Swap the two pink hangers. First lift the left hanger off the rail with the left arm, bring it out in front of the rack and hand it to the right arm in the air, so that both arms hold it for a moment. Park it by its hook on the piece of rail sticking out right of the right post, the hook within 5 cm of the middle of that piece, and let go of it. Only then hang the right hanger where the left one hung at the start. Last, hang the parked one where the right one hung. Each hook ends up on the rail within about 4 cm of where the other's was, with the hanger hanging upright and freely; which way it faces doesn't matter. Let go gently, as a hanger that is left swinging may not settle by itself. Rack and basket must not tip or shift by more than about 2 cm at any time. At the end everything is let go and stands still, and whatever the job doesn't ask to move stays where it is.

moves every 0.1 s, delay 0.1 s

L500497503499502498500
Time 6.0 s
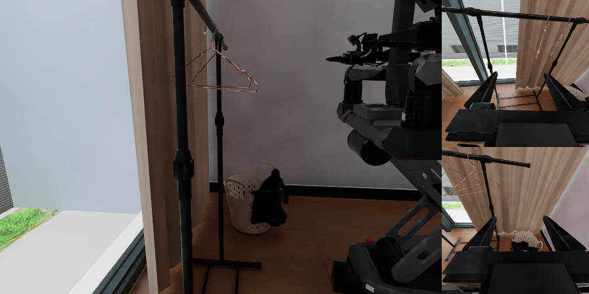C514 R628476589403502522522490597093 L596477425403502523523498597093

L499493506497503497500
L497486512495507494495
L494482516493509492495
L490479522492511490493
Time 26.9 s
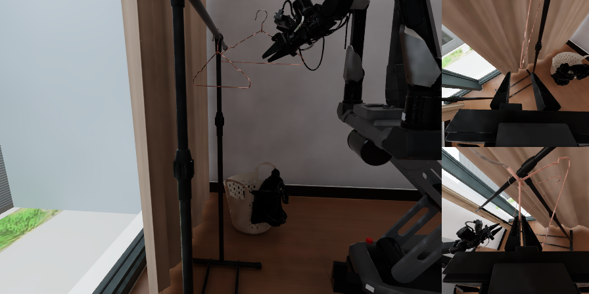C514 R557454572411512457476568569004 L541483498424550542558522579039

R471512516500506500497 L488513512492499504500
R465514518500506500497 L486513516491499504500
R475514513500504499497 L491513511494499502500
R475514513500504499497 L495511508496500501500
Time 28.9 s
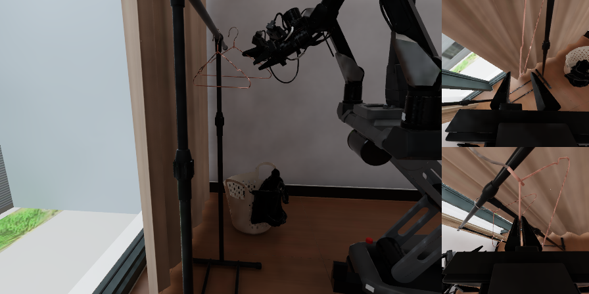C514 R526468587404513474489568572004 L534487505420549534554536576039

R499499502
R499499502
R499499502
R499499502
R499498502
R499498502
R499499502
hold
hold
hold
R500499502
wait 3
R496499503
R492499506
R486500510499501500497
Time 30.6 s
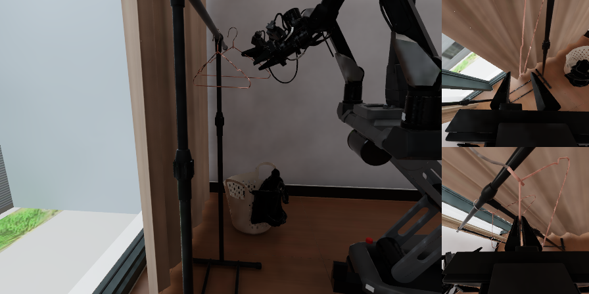C514 R524468588404513475490568572004 L534488505420549534554536576039

R482502513
R482506512
R484510510
R487515507
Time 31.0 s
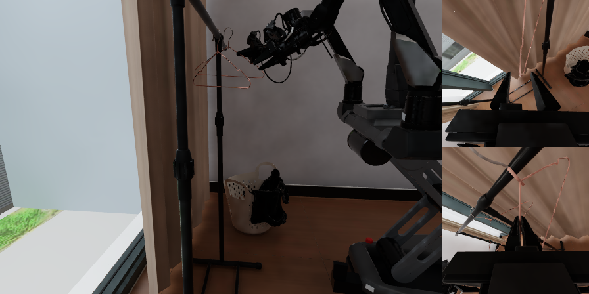C514 R518468593404512476490569572004 L534488505420549534554536576039

R489517505
R491518504500500500497
R493516503
R495512502
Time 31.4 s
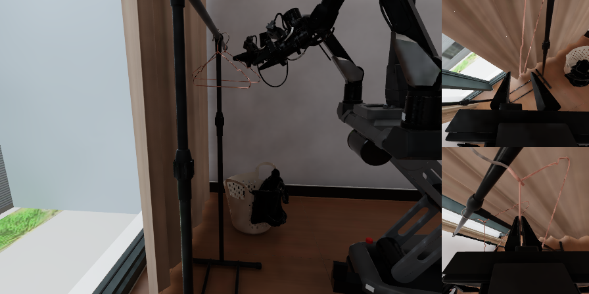C514 R514474595404512476491569572004 L534488505420549534554536576039

R496511501500501499497
R496508500500503500497
R496507499
R497508498500502500497
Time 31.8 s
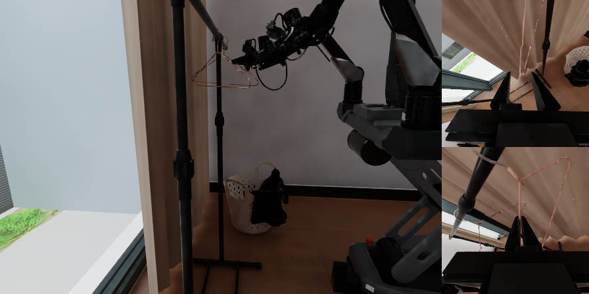C514 R513477597403512479493569572004 L534488505420549534554536576039

R497510497
R496509496500502500497
R497508497
R498506496
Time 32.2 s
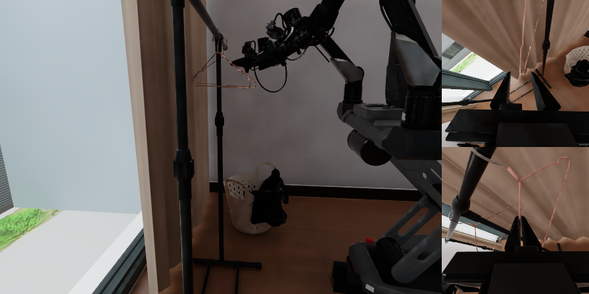C514 R511479597402511483496569573004 L534488505420549534554536576039

R500503497
R500501497
R500501497
R500501496
R500501497
R500501497
R500501497
R500501497
R500501497
R500501497
R500501497
R500501497
R500500498
